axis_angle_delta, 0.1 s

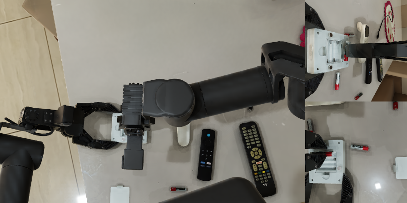R 322 52 57, 0 0 -100, 28 96 0, 9. L 334 98 14, -25 -87 -42, -96 28 0, 82. Camera 157 44 1074, 21 -5 -98, -23 -97 0

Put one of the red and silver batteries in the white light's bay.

right position: 0.0 0.1 -0.3; rotation: 0.53 0.08 0.84 0.2; gripper: 0.0
left position: -0.1 -0.1 0.0; rotation: -0.14 -0.17 -0.97 0.3; gripper: 4.1
